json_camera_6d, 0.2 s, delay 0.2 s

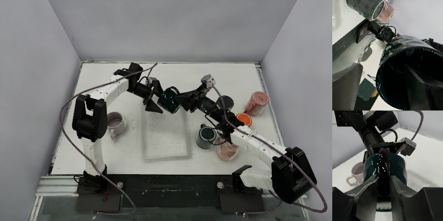R 55 -60 832, -80 -55 24, 56 -53 64, 14. L -9 -26 908, 88 39 26, 47 -71 -52, 61. Camera 962, -1 -51 -86
{"right": {"position": [0.055, -0.060, 0.832], "rotation": [0.226, -0.647, -0.728, 0.559, -0.526, 0.641], "gripper": 0.014}, "left": {"position": [-0.009, -0.026, 0.908], "rotation": [0.014, -0.586, 0.810, 0.466, -0.713, -0.524], "gripper": 0.061}}

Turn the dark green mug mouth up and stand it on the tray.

{"right": {"position": [0.056, -0.060, 0.833], "rotation": [0.223, -0.646, -0.730, 0.562, -0.527, 0.638], "gripper": 0.000}, "left": {"position": [-0.009, -0.027, 0.909], "rotation": [0.009, -0.592, 0.806, 0.469, -0.709, -0.526], "gripper": 0.000}}
